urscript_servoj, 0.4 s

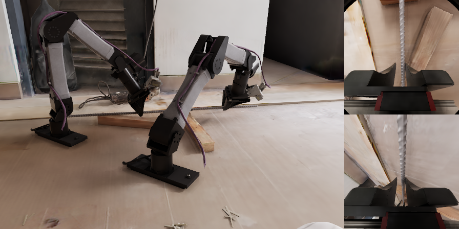R joints -6 139 120 -52 -17 49, 529 -211 51, 35 26 -90, -71 -55 -44, 24. L joints -22 90 48 -20 15 25, 296 77 42, 33 -42 -84, -78 -63 1, 28. Camera -591 -637 464, 79 50 -36, 53 -85 0
servoj([-0.1106, 2.4213, 2.0889, -0.9007, -0.3043, 0.8549]) # right
rq_move(183) # right
servoj([-0.3827, 1.5642, 0.8425, -0.3407, 0.2702, 0.4396]) # left
rq_move(173) # left

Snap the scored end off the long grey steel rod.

servoj([-0.1038, 2.4630, 2.1553, -0.9270, -0.3324, 0.8534]) # right
rq_move(213) # right
servoj([-0.3250, 1.5602, 0.8140, -0.3374, 0.2972, 0.4929]) # left
rq_move(211) # left
